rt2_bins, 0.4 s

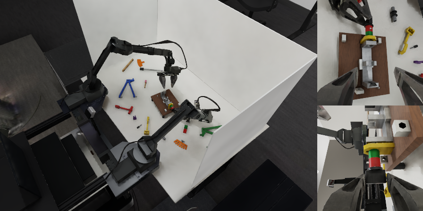R 347 -150 80, -56 82 -5, 3 -4 -100, 32. L 387 -8 169, -38 -51 -77, -92 23 31, 55. Camera -222 -696 1231, 36 46 -81, 79 -61 0

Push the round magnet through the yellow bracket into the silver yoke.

0 128 129 128 128 128 128 255 128 128 128 128 128 128 45
